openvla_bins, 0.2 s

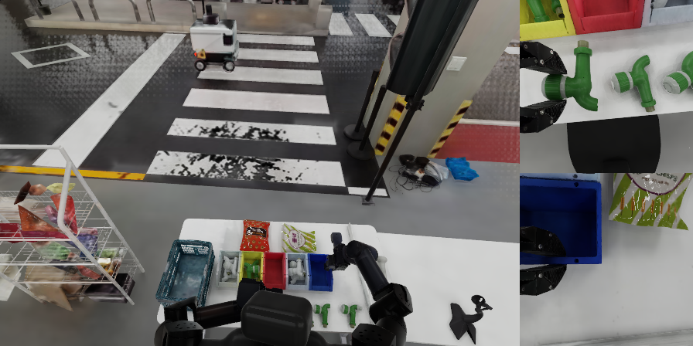R 370 505 1357, 0 56 83, 100 4 -2, 10. L -22 633 1219, 3 70 71, -14 71 -70, 40. Camera 1386, 1 -70 -72

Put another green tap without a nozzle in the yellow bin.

128 128 128 128 128 128 0 126 105 119 129 133 121 61
